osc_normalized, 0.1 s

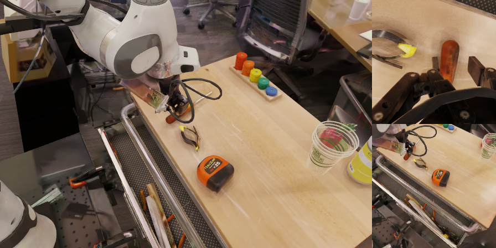R 455 152 39, 11 3 -99, -32 95 0, 43. Camera 234 -357 595, 31 59 -74, 89 -46 0

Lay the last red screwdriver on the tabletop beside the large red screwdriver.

[-0.069, 0.030, 0.021, 0.031, 0.044, -0.045, 0.01]
